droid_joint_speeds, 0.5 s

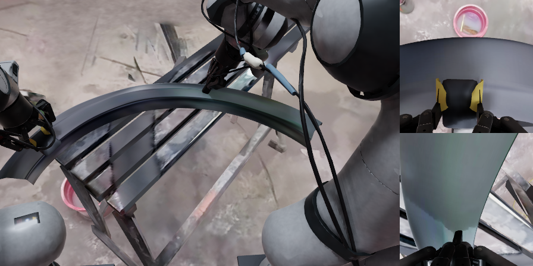R joints -1 6 9 -127 32 128 77, 518 -114 1006, -6 43 -90, -100 -1 6, 0. L joints 22 -34 -11 -166 -20 136 -25, 340 331 1001, 11 -10 -99, 77 -62 15, 51. Camera -132 -25 1602, 62 -7 -78, -7 -100 4

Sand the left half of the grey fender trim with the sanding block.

[0.00, 0.00, 0.00, 0.00, 0.00, 0.00, 0.00, 1.00, 0.00, -0.01, 0.00, 0.00, 0.00, 0.00, 0.00, 0.88]
